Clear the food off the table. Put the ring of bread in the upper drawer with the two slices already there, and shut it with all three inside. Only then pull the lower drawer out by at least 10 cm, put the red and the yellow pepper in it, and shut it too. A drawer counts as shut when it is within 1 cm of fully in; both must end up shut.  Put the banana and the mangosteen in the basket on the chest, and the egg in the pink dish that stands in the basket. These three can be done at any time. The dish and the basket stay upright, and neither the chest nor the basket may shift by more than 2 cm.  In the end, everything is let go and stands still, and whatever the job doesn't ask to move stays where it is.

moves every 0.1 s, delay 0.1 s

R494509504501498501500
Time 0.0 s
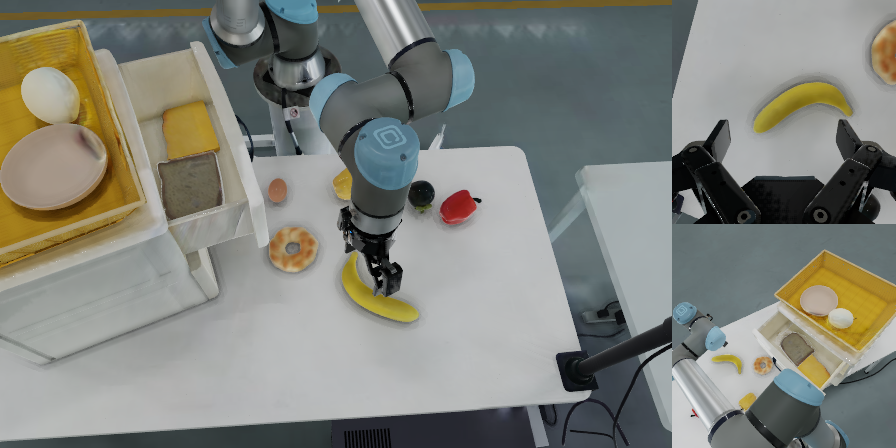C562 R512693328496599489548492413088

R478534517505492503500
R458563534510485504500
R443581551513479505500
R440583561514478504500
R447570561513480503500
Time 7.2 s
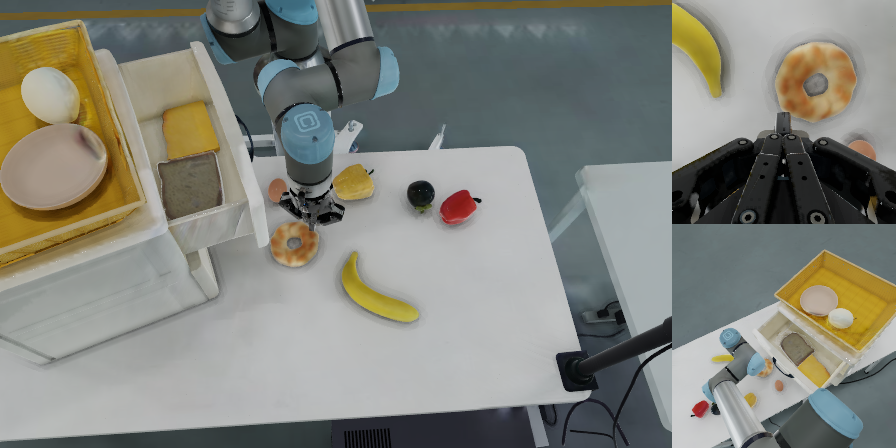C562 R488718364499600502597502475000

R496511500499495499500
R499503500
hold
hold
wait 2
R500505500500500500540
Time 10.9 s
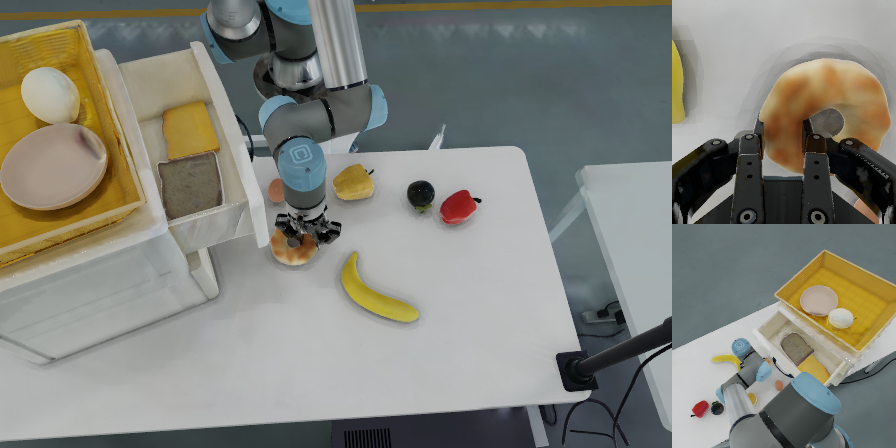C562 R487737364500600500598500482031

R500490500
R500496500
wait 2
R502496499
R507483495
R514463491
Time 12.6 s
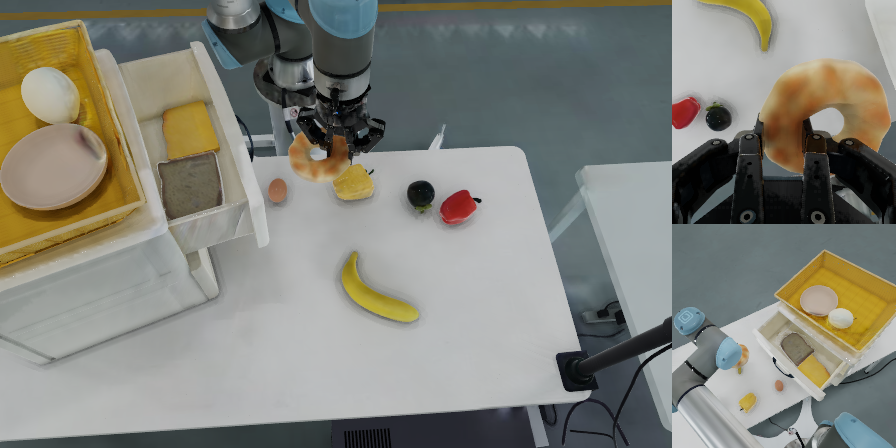C562 R502663370500600500598500479031

R500484507
R500496502
hold
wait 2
R491499500500503500490
R467499500500512500490
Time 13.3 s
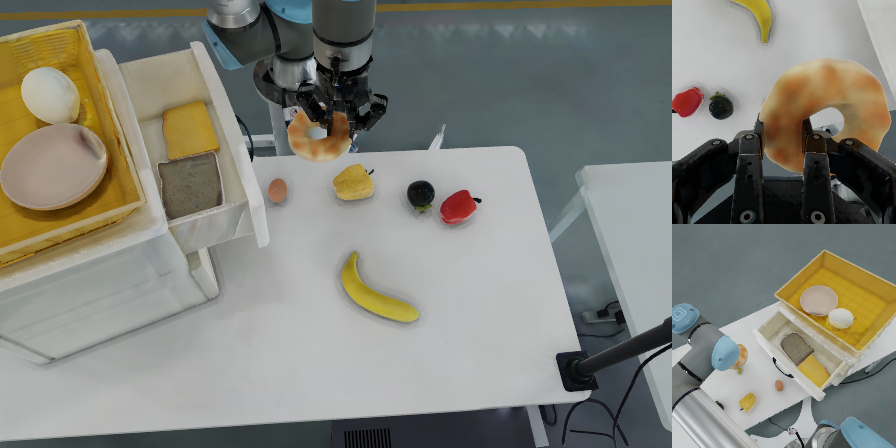C562 R502657373500600500598500479031

R434499503500523500490
R405499509500533500490
R388499520500540500490
R384499531500543500490
R390500541501543500490
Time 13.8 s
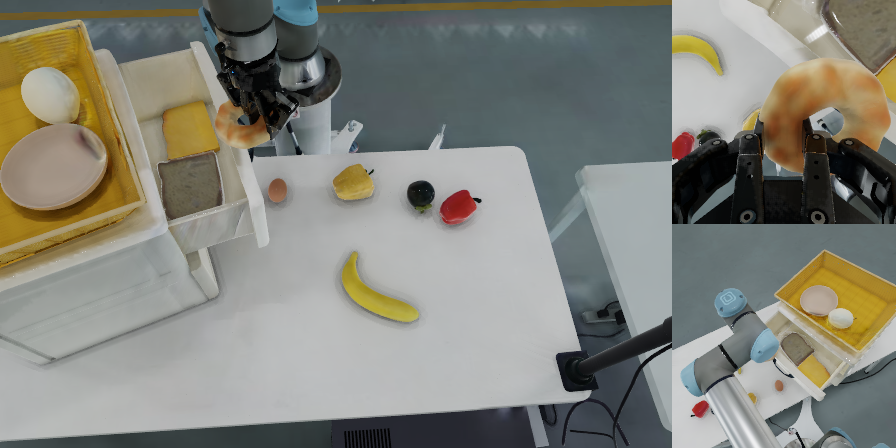C562 R466656377500600499579500438031

R405500544501538500490
R427500541500531500490
R455500529500520500490
R481501514500509500490
R496501503
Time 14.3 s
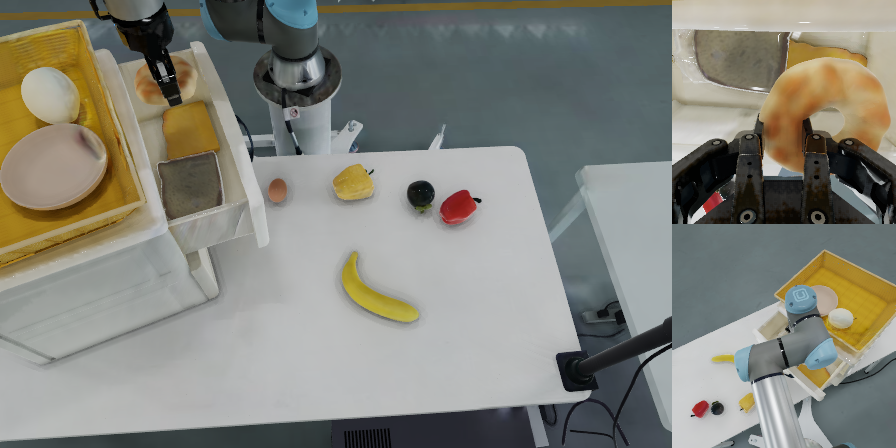C562 R431655394500600500540500408031

hold
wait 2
R500510498
R499534496
R499563495
R499580498
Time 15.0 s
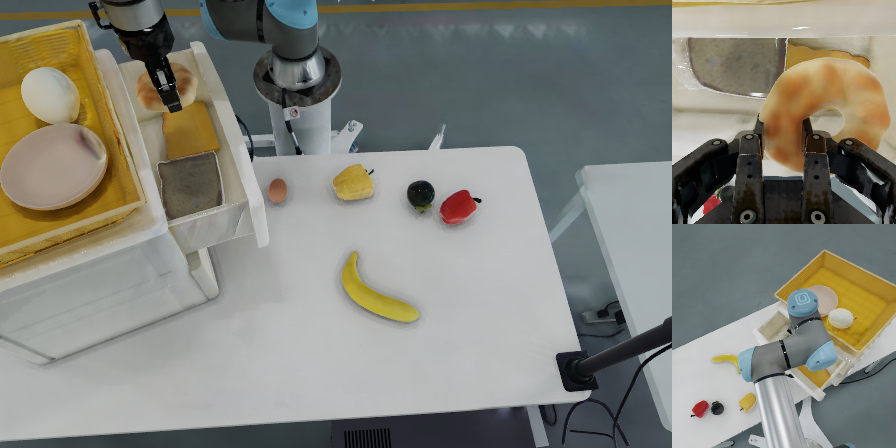C562 R431663394500600500539500408031

R500577503
R500555506
R500526504
R500507501
hold
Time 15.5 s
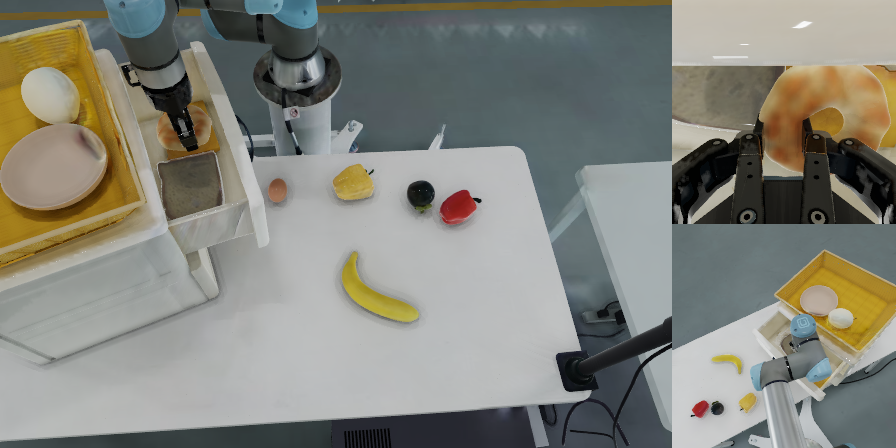C562 R431687394500600500539500408031

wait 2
R500507501
R500512501
R500514501
R500510500
R500508500
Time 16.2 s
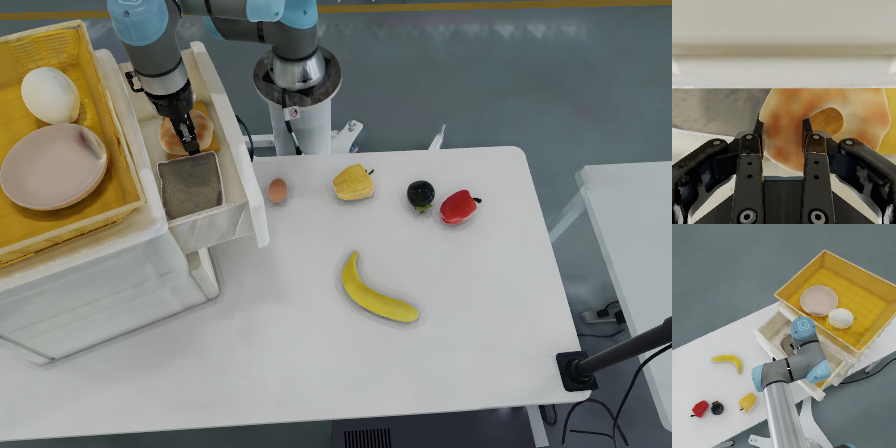C562 R431691395500600500539500408031

R500507500
R500507500
R500504500500500499516
R500502500500500499516
R500500500500500499516
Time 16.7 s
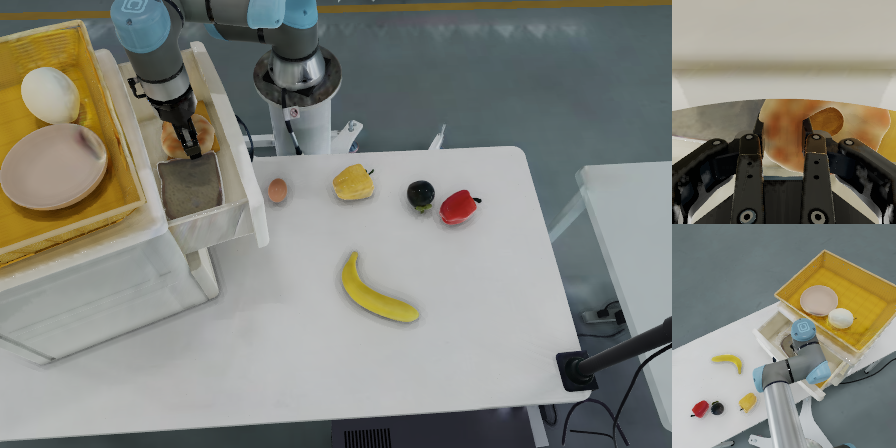C562 R431694395500600500539500408034

R500500500500500500510
hold
hold
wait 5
R500494500
R500488500
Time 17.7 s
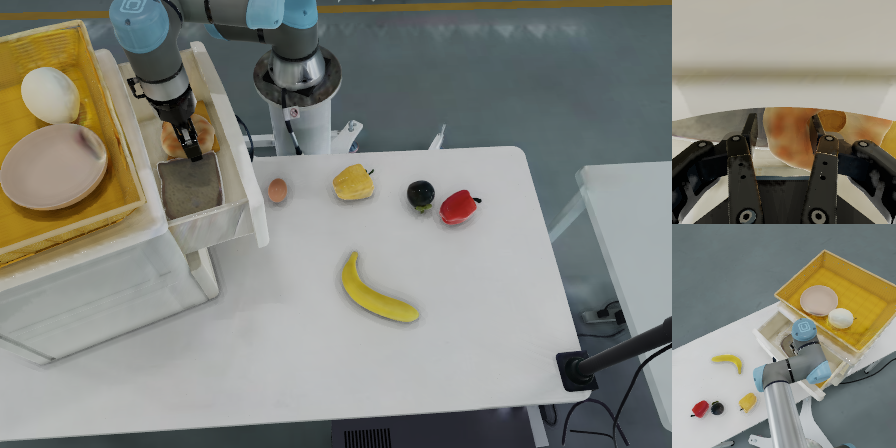C562 R431694395500600500539500408046

R500483500
R500483500
R500483499
R500483499
R500483500
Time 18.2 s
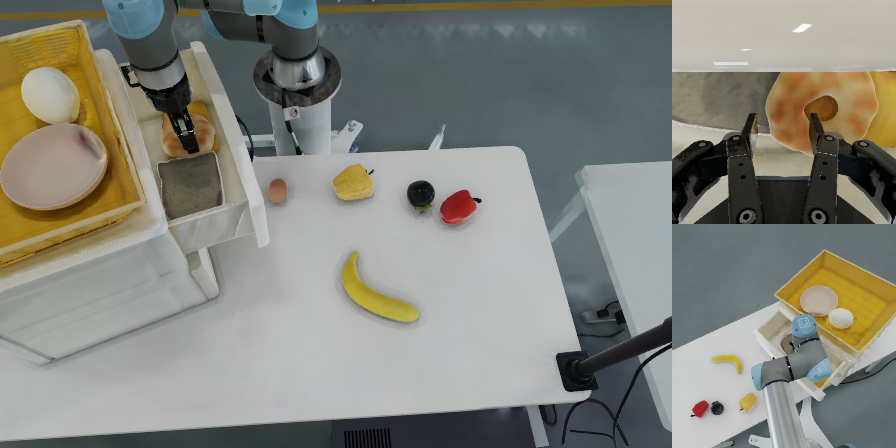C562 R431687395500600500539500408046

R500483500
R500488500
R500494500
hold
hold
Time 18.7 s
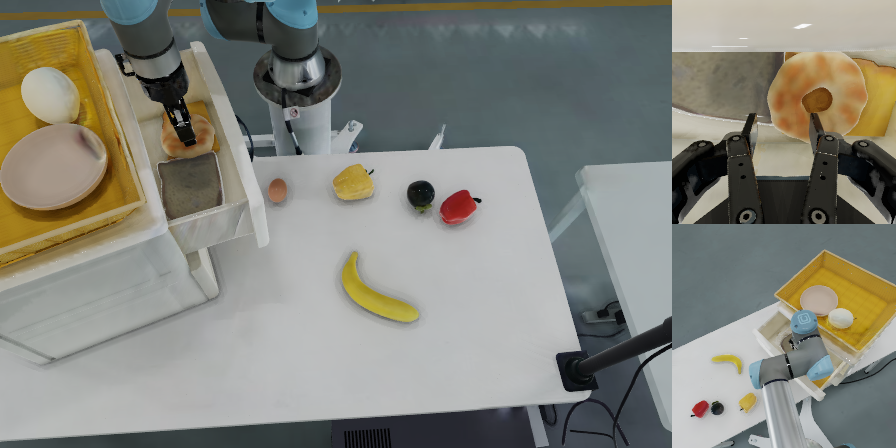C562 R431682395500600500539500408046

hold
R503492498500500503500
R512474493499501509500
R523449488497501516500
R531429487494502521500
R533420490491502522500
R529426493489501519500
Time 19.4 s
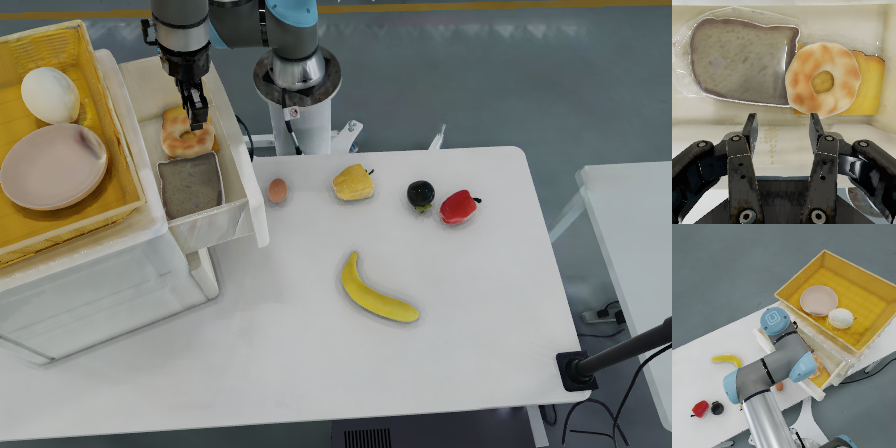C562 R439662391480598496537504407046

R519449496491500512500
R508476499495500505500
R502495500
hold
hold
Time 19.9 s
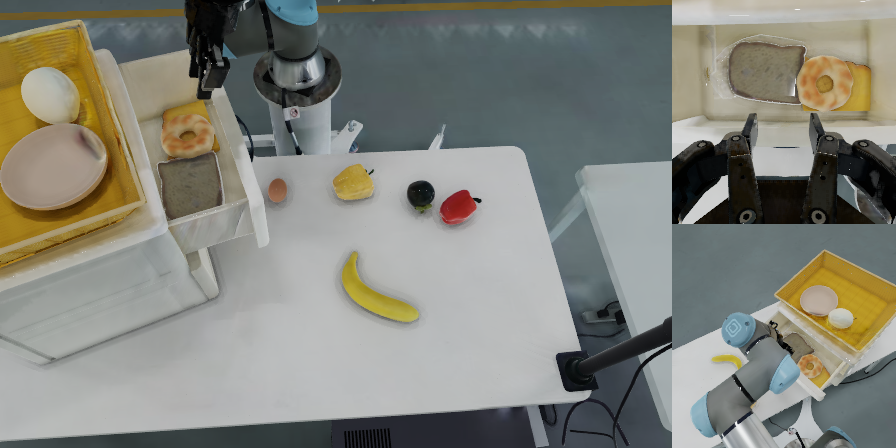C562 R445645390466593487536500407046

hold
R511511504
R533534515
R550554526
R544550526499500501500
R522526514
R505506504
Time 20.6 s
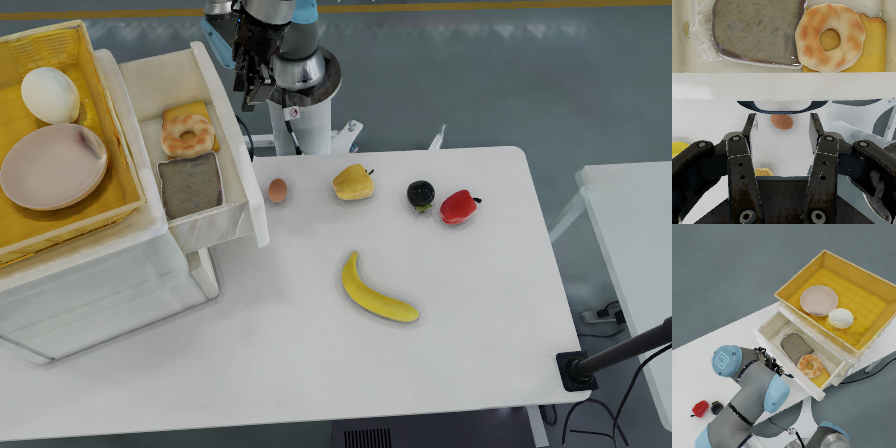C562 R460662397465593487536500407046

hold
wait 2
R498505499
R496511498
R494516497
R494516497
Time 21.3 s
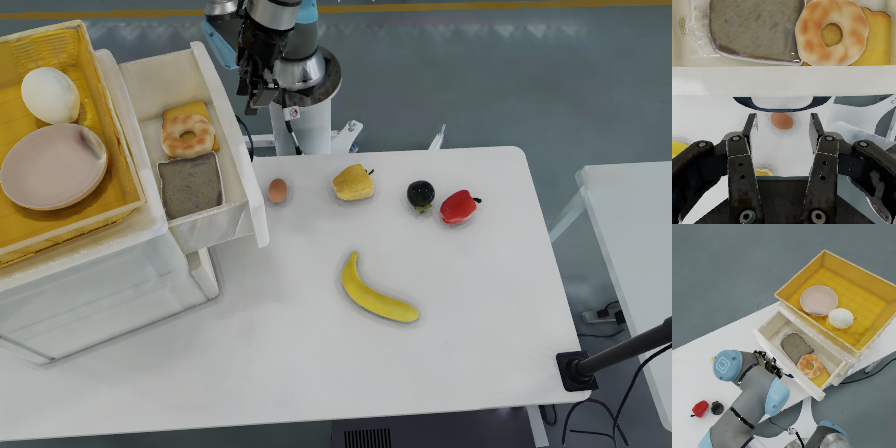C562 R460665397465593486536500407046

R494516497
R494516497
R494516498
R496510499
R493504497
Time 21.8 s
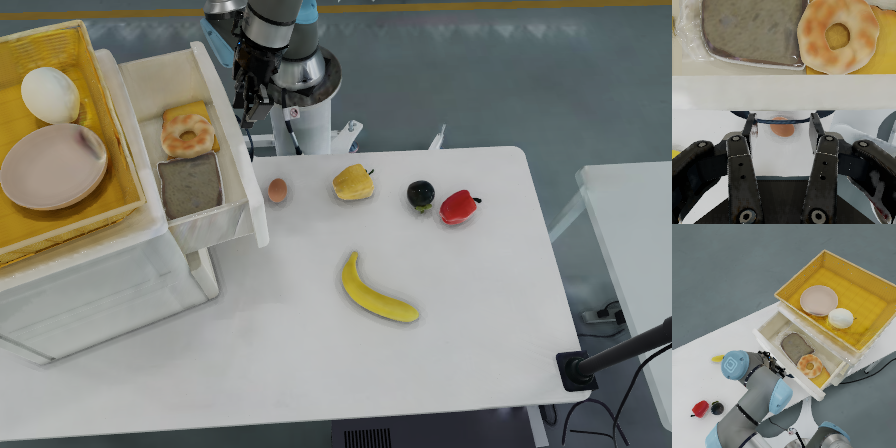C562 R458672396465593486536500407046

R488500495
R485500493
R485499493
R485499493
R484499493
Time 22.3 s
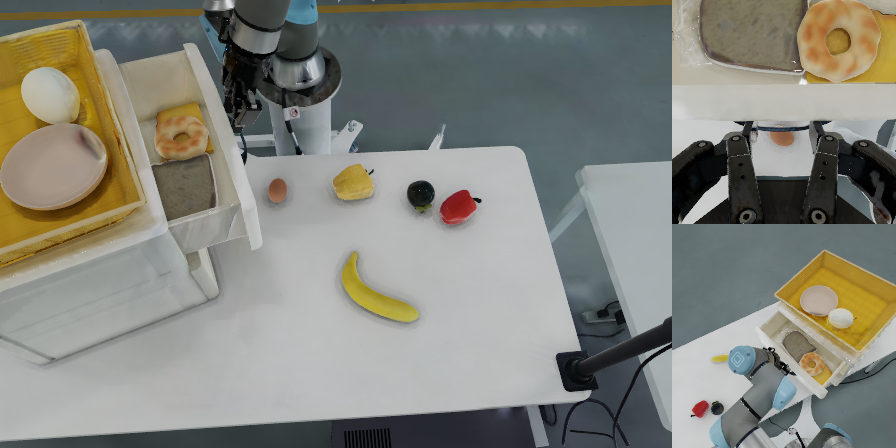C562 R452672394465593486536500407046

R486500494
R486500494
R486499494
R485499493
R485499493
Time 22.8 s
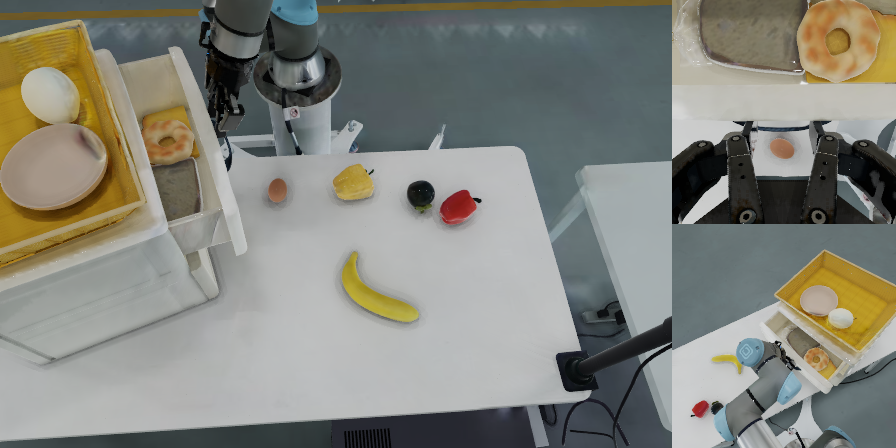C562 R445672391465593486536500407046

R485499493
R485499493
R486499494
R486500493
R485500493
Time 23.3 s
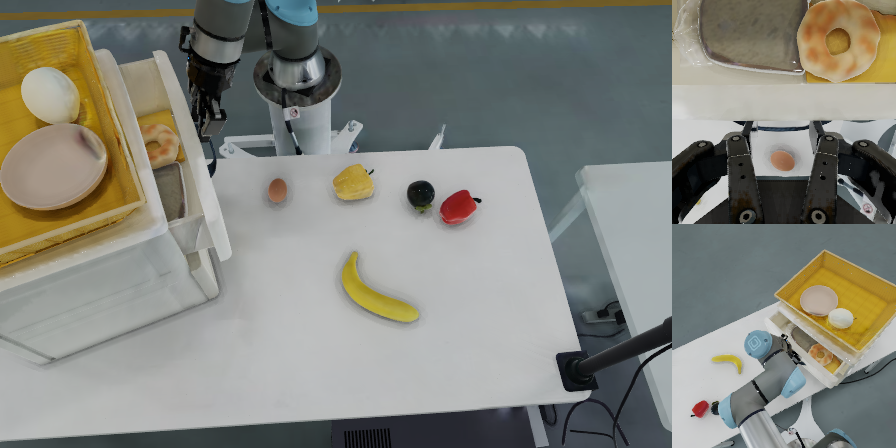C562 R439671388465593486536500407046

R485500493
R485499494
R485499494
R485499493
R486500493
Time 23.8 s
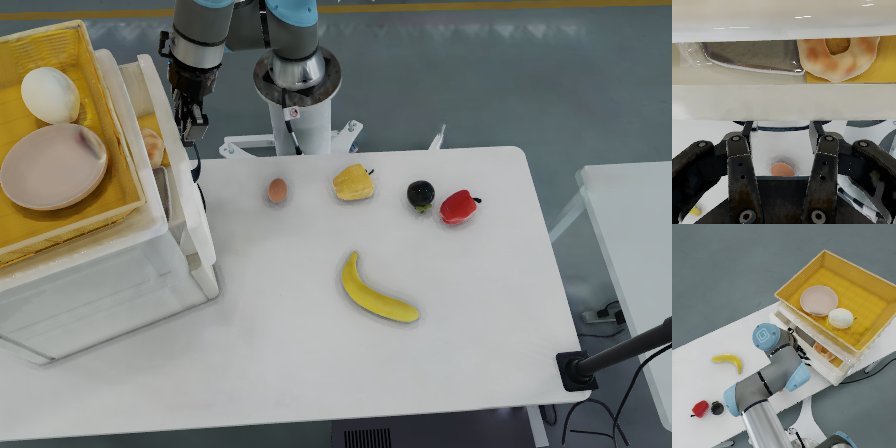C562 R432671385465593486536500407046

R490500495
R493500497
R495499498
R494499497
R496500498
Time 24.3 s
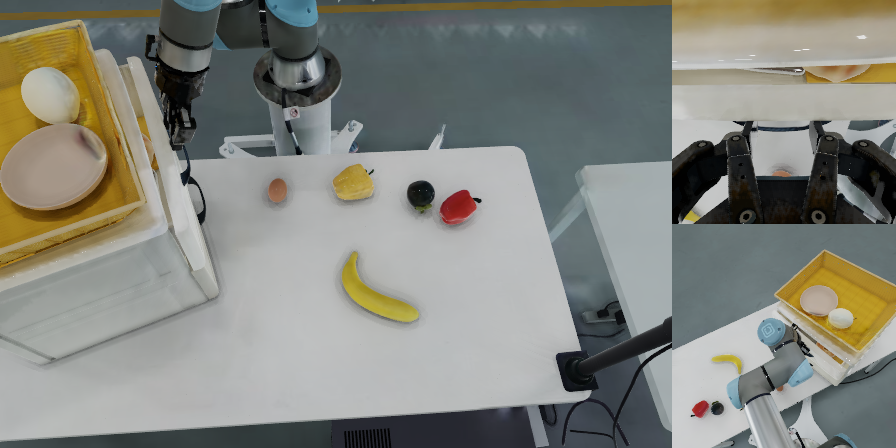C562 R428671384465593486536500407046

R498500499
R503496501
R507491503
R508490503
R508489503500500500540
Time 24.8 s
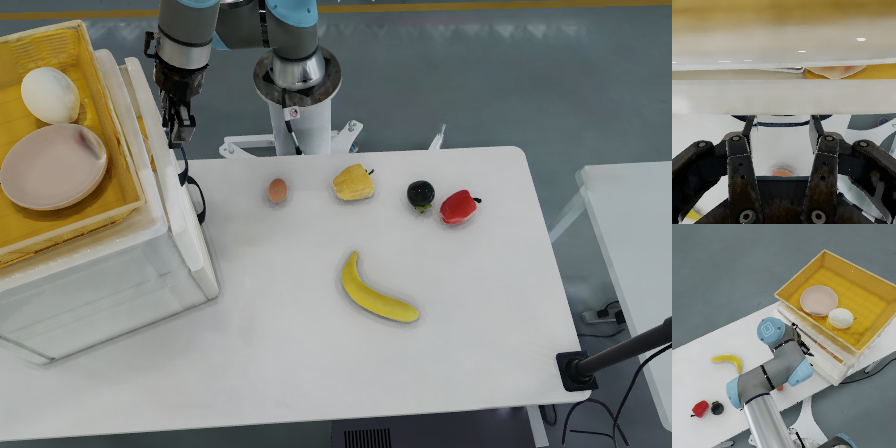C562 R429669384465593486536500407046

R508489503500500500540
R510486504500500500540
R510487504500500500529
R509487504500500500517
R506493503500500500505
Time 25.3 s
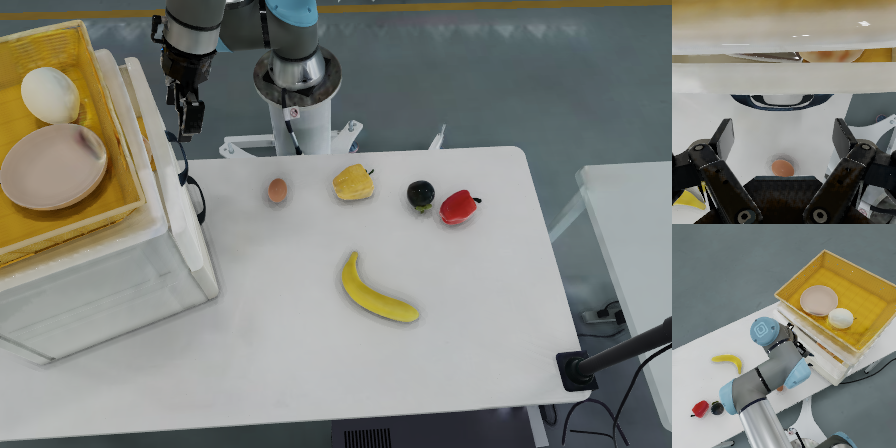C562 R433664386465593487536500407086

R502497501
hold
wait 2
R502504499500498500500
R507513497502494499500
R514528495505489498500
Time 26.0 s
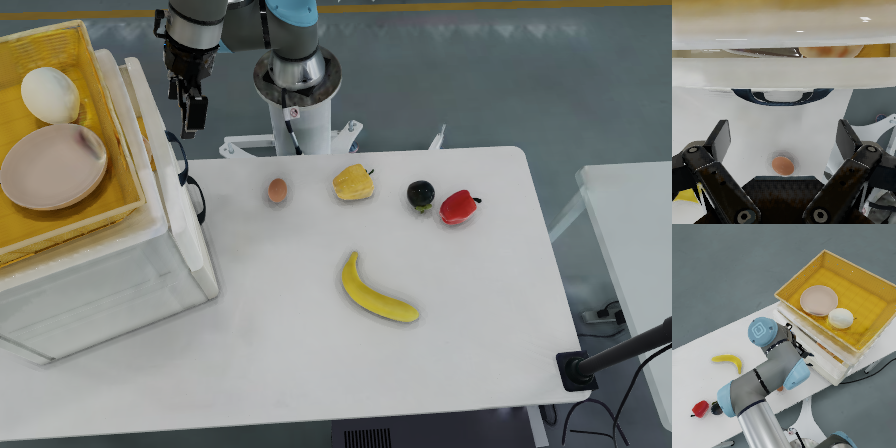C562 R434663386466593486537500407088

R521542494508483497500
R527554495509478496500
R532562498510474494500
R535568501511471493500
R536571506511469493500
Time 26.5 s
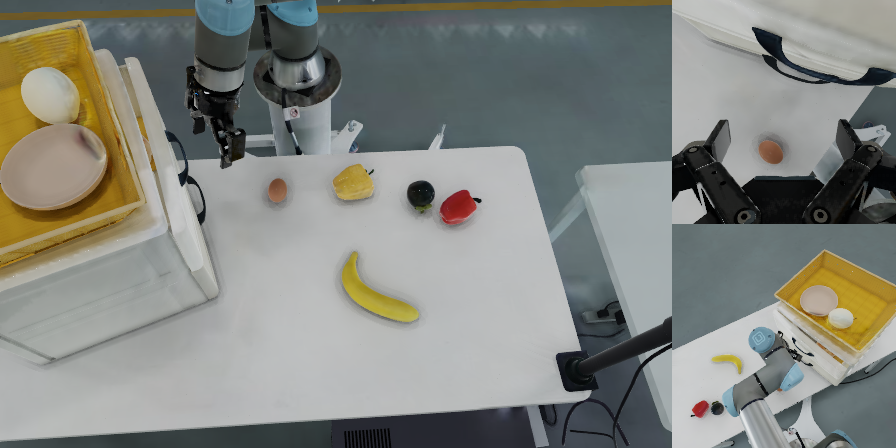C562 R445685384476596489565507424088

R536570511510467493500
R534567517509468493500
R532562521508469492500
R528556523507471493500
R525547523506474493500
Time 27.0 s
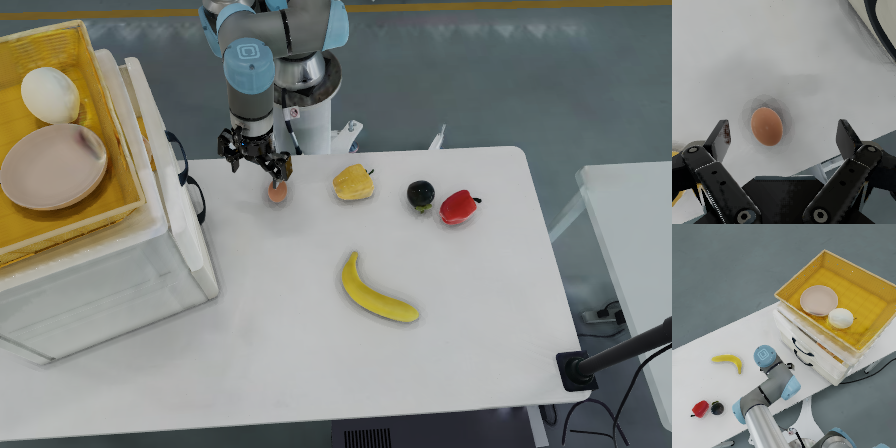C562 R460715390491600495594506466088

R520538521505478494500
R515528518504484495500
R509517512502490497500
R504507506501495499500
R501502501
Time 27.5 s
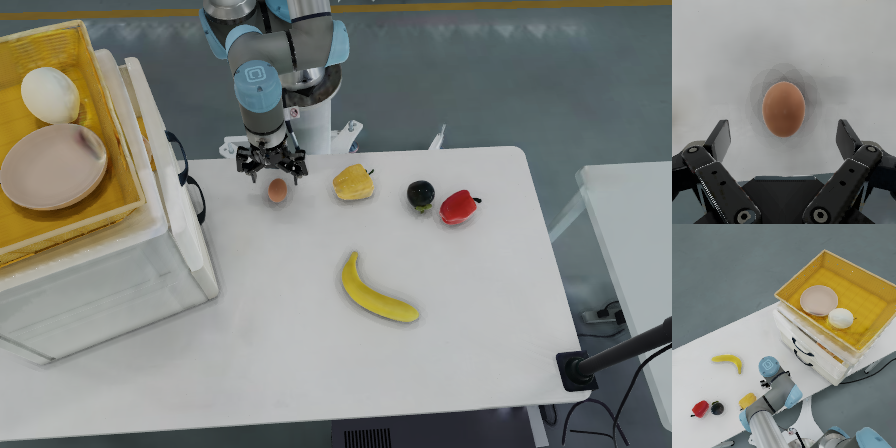C562 R468729398500600500600500494088

hold
hold
hold
hold
R501505500499501500487
R501510500499502500487
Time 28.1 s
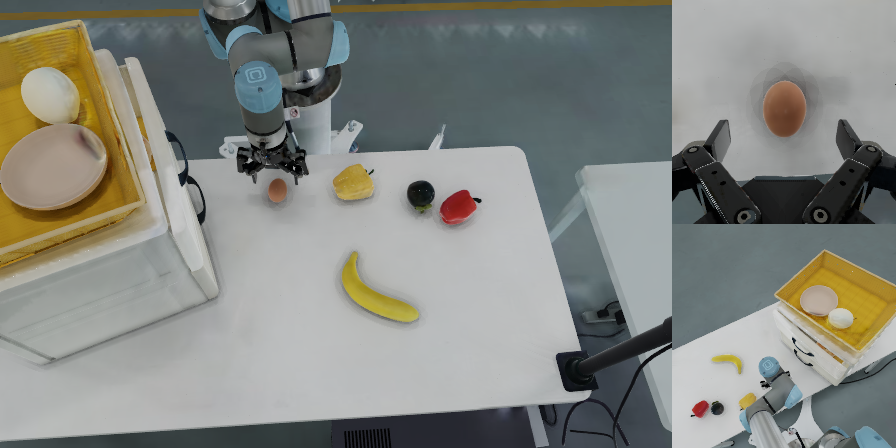C562 R468730398500600500600500495088

R500515501500502500487
R500516501
R500513501
R500512501
R500511501
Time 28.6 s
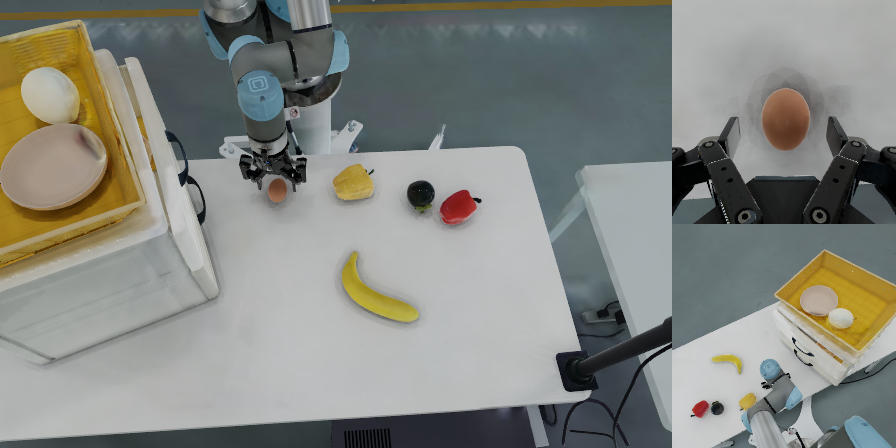C562 R468736398500600500600500493074

R500513501
R500508501
R500507501
R500507501
R500506500500500500460
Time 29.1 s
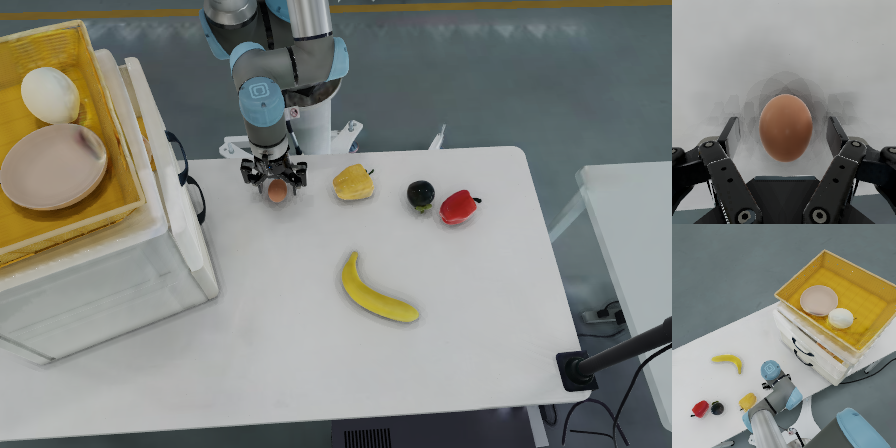C562 R468740398500600500600500493074

R500503500500500500460
R500500501500500500460
R500500501500500500460
R500500501500500500460
R500500500500500500460
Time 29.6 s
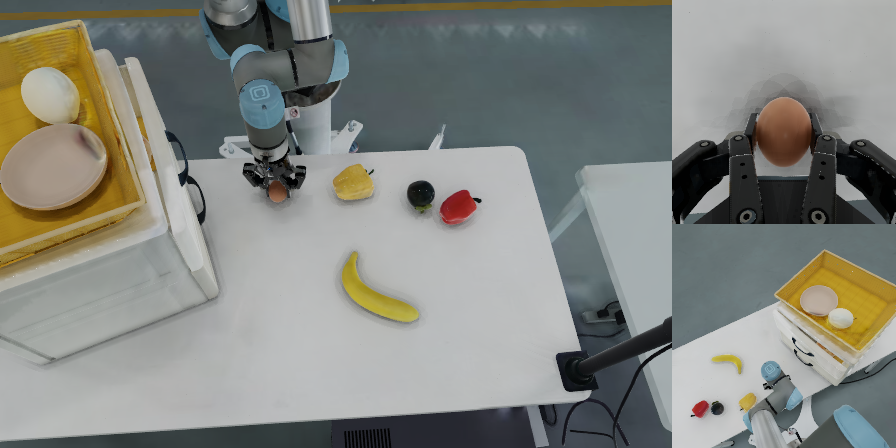C562 R468741398500600500600500493044

R500500500500500500460
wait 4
R500494500
R500488500
R500483500
R500483500
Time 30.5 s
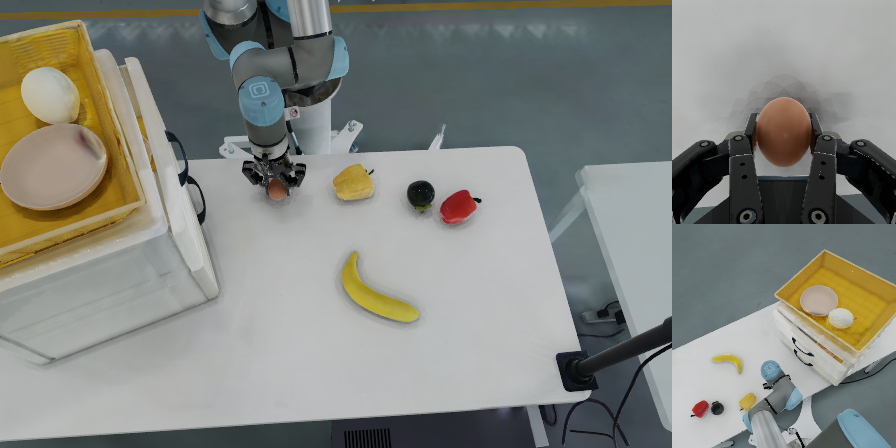C562 R468738398500600500600500493043

R500483499
R500489499
R500495499
hold
hold
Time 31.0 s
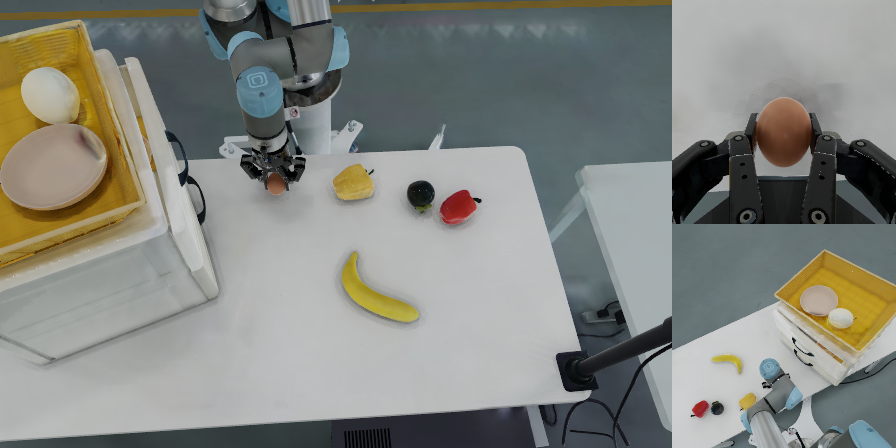C562 R468733398500600500600500493043

R500496496
R500485484498502499490
R499469468497505497490
R495450454495507495490
R490432445494508494490
R483414442492509493490
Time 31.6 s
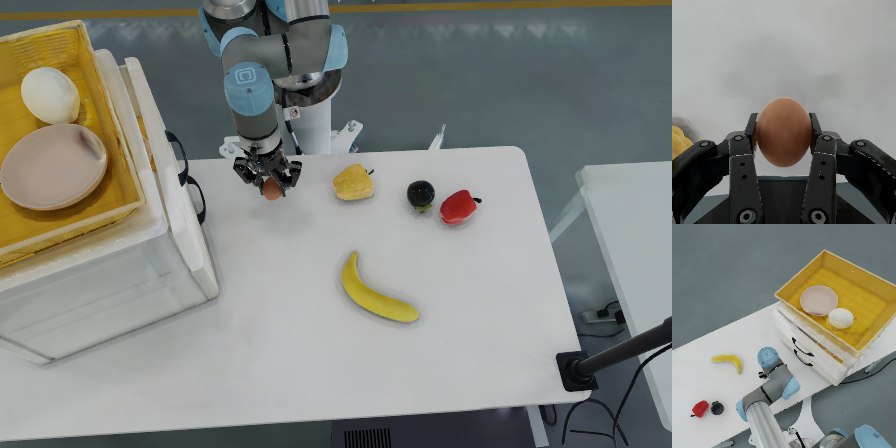C562 R467720386504600495599496487043

R477399443492510493490
R469387450491511493490
R463379461490511493490
R459375474490511493490
R459376487490510494490
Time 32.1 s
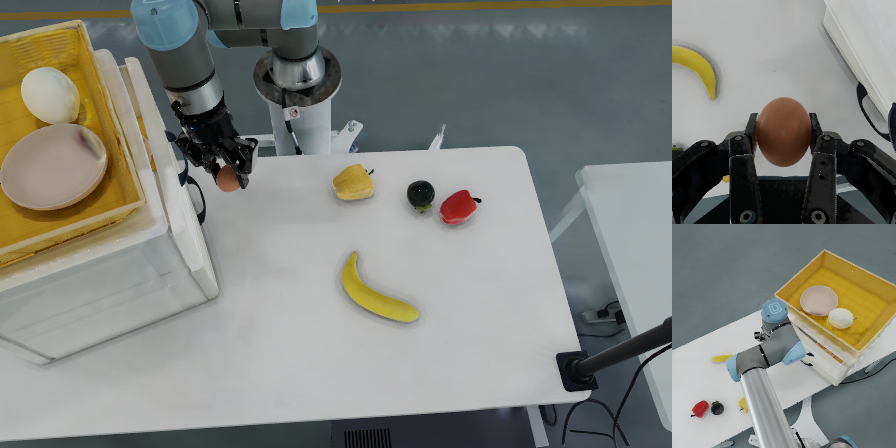C562 R454671363513597480594482473043

R461384499491509495490
R466396509491508496490
R472414514492506497490
R480435515494505498490
R488460511497503499490
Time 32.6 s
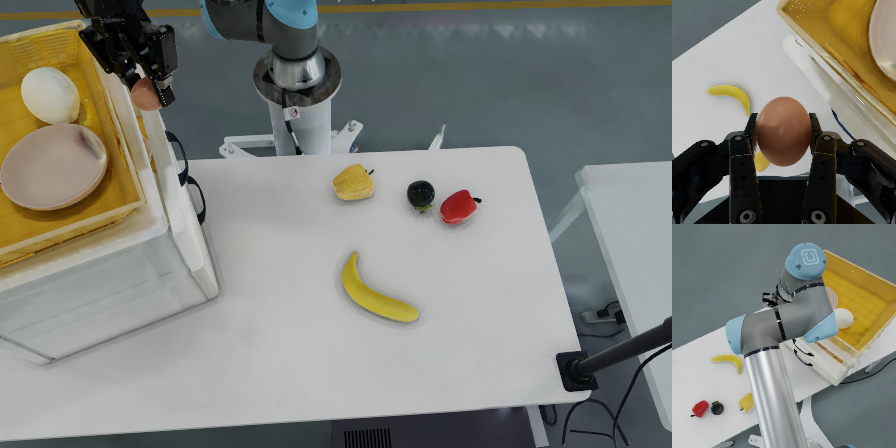C562 R438623364516592465589471464043

R495483505
R499495501
hold
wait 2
R477517486
R423556464
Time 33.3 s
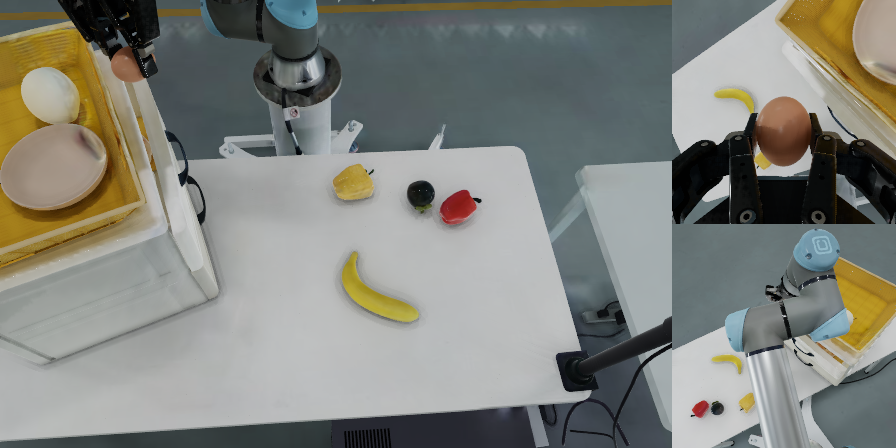C562 R435616366515591463588470463043

R369595454
R401573472
R431553489
R474519497
R479515498
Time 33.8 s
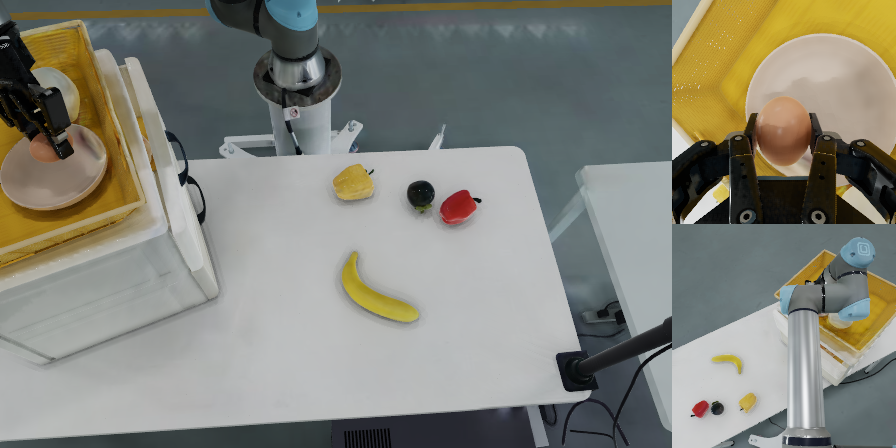C562 R397644354516592463588470463043

hold
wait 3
R500505500
R501510500
R501512500
R500509500
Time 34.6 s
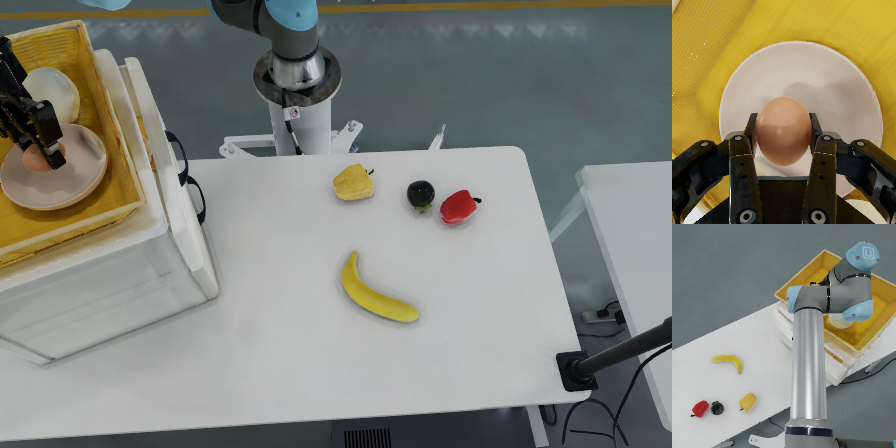C562 R395648353516592463588470463043

R500506500
R500507500
R500505500499500500520
R500502500499500500520
R500500501500500500520
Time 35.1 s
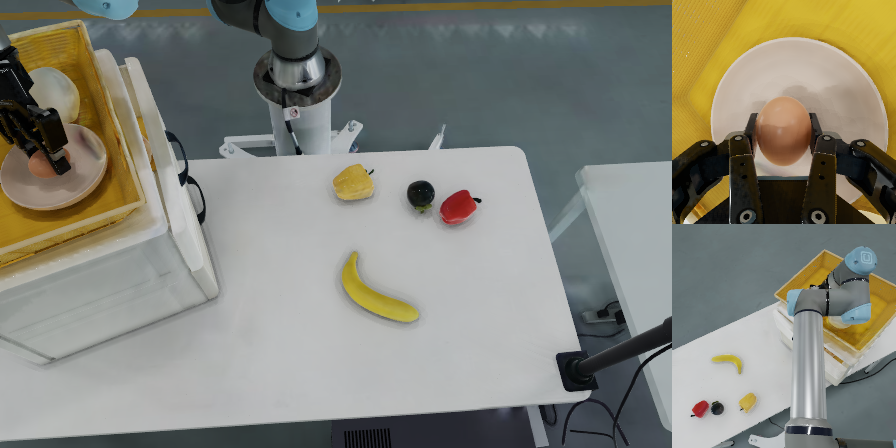C562 R395651353516591462588470463046

R499500501500500500514
hold
hold
hold
hold
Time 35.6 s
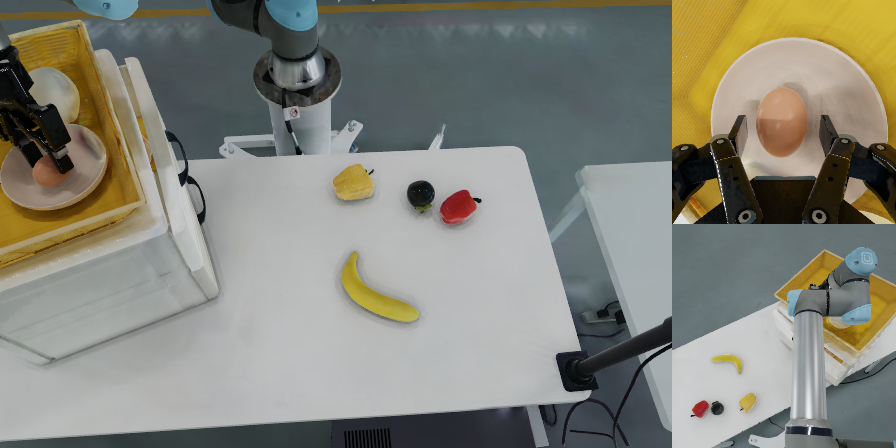C562 R395651353516591462588470463063

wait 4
R499494502
R498489505
R497484506
R498484506
R498484505
R498484506
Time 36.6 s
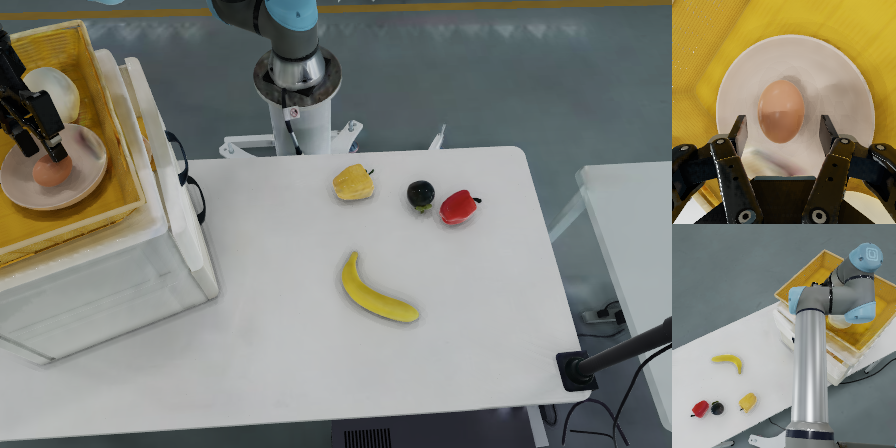C562 R394646356516591462588470463063

R497484506
R497484506
R498488503
R499494501
hold
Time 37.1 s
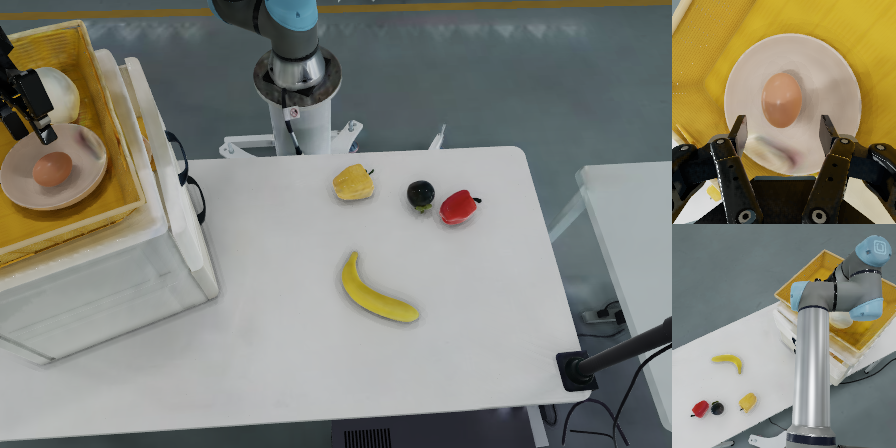C562 R393640358516591462588470463063

hold
hold
R526492497
R583479497
R630469504
R617473511
